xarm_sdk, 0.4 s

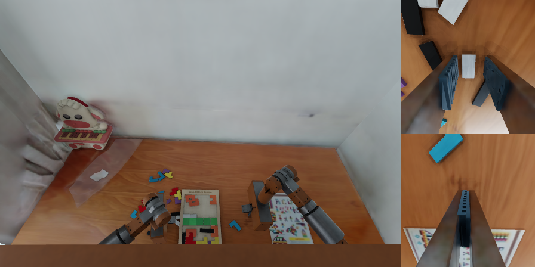R 325 -212 57, 1 3 -100, 100 0 1, 0. L 291 157 21, 0 1 -100, -99 -12 0, 27. Base. Camera 58 -1 885, 66 0 -75, 0 -100 0
right.set_servo_cartesian([325.4, -212.0, 56.9, 179.5, -2.0, 90.0])
right.set_gripper_position(0)
left.set_servo_cartesian([290.7, 156.6, 21.5, -179.9, 0.5, -83.0])
left.set_gripper_position(262)
base.move(0.0, 0.0, 0.0)

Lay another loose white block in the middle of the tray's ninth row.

right.set_servo_cartesian([325.4, -211.9, 56.7, 179.5, -2.0, 90.0])
left.set_servo_cartesian([291.7, 154.1, 17.6, -180.1, 0.8, -83.0])
left.set_gripper_position(261)
